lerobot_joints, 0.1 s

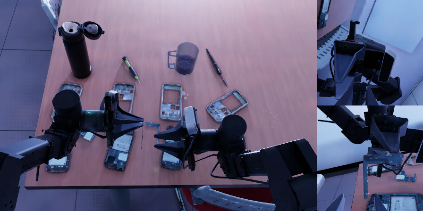R joints 10 109 38 71 -75 14, 324 -76 141, 7 100 0, 96 -7 -26, 29. L joints -23 120 69 47 73 -104, 371 -23 162, -9 -100 -1, 35 -4 94, 14. Camera 1 4 868, 51 -10 -86, -10 -99 6
{"right_j1.pos": 9.9, "right_j2.pos": 109.1, "right_j3.pos": 38.4, "right_j4.pos": 71.4, "right_j5.pos": -75.1, "right_j6.pos": 14.2, "right_grip.pos": 33, "left_j1.pos": -22.9, "left_j2.pos": 120.4, "left_j3.pos": 68.8, "left_j4.pos": 47.3, "left_j5.pos": 73.3, "left_j6.pos": -104.2, "left_grip.pos": 16}

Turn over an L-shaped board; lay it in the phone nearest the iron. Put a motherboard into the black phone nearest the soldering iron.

{"right_j1.pos": 11.0, "right_j2.pos": 110.9, "right_j3.pos": 38.6, "right_j4.pos": 75.9, "right_j5.pos": -73.7, "right_j6.pos": 16.9, "right_grip.pos": 31, "left_j1.pos": -22.9, "left_j2.pos": 120.4, "left_j3.pos": 68.8, "left_j4.pos": 47.4, "left_j5.pos": 73.3, "left_j6.pos": -104.2, "left_grip.pos": 10}
